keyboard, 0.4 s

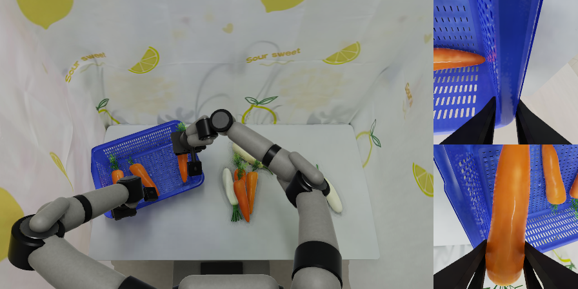R -111 1040 428, -31 94 11, -93 -28 -25, 37. L -309 1096 226, -29 94 -21, 38 -9 -92, 21. Camera 1194, 0 92 39, 100 0 0

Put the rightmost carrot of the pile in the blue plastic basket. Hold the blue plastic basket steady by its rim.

R> a48 f22 w7 i1 q1 x16 L> x11
